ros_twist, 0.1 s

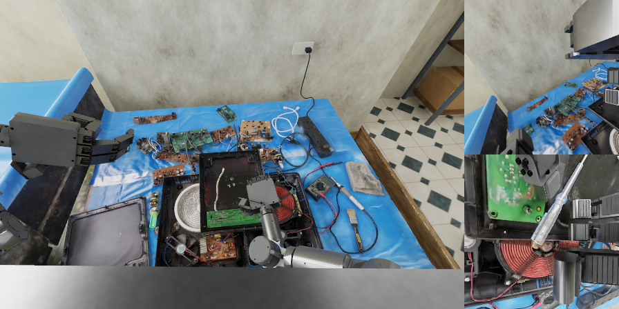R 457 -94 94, 7 -8 -99, -93 36 -10, 26, tips -60 -73 131, -64 -105 128, -40 -121 127, -6 -90 64. L 446 381 479, 82 33 -48, 34 -94 -7, 128, tips -62 48 147, -94 191 126, -73 218 120, -11 105 32. Base. Camera 59 0 888, 62 1 -78, 1 -100 -1

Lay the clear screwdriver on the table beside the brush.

right_twist: {linear: {x: 0.005, y: 0.004, z: 0.001}, angular: {x: 0.00, y: 0.00, z: 0.00}}
right_gripper: {position: 0.028}
right_thumb: {thumb_x: 0.000, thumb_y: 0.000, thumb_z: 0.000}
right_index: {index_x: 0.000, index_y: 0.000, index_z: 0.000}
right_middle: {middle_x: 0.000, middle_y: 0.000, middle_z: 0.000}
right_ring: {ring_x: 0.000, ring_y: 0.000, ring_z: 0.000}
left_twist: {linear: {x: 0.000, y: 0.000, z: 0.000}, angular: {x: 0.00, y: 0.00, z: 0.00}}
left_gripper: {position: 0.127}
left_thumb: {thumb_x: 0.000, thumb_y: 0.000, thumb_z: 0.000}
left_index: {index_x: 0.000, index_y: 0.000, index_z: 0.000}
left_middle: {middle_x: 0.000, middle_y: 0.000, middle_z: 0.000}
left_ring: {ring_x: 0.000, ring_y: 0.000, ring_z: 0.000}
cmd_vel: {linear: {x: 0.000, y: 0.000}, angular: {z: 0.00}}
